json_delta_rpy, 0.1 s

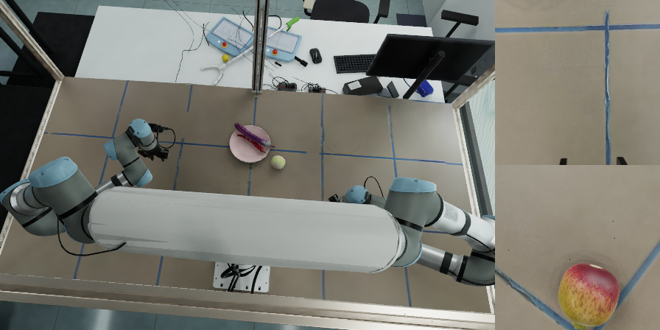R 239 -444 102, 0 0 -100, -81 -59 0, 87. L 414 447 212, 1 0 -100, -1 -100 0, 49. Camera -165 -14 1645, 37 2 -93, 7 -100 1

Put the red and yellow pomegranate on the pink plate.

{"right": {"position": {"x": 1.6, "y": -2.4, "z": -10.1}, "rotation": {"roll": 0.0, "pitch": 0.0, "yaw": -0.4}}, "left": {"position": {"x": 0.4, "y": -0.3, "z": 0.6}, "rotation": {"roll": 0.0, "pitch": -0.2, "yaw": 0.0}}}
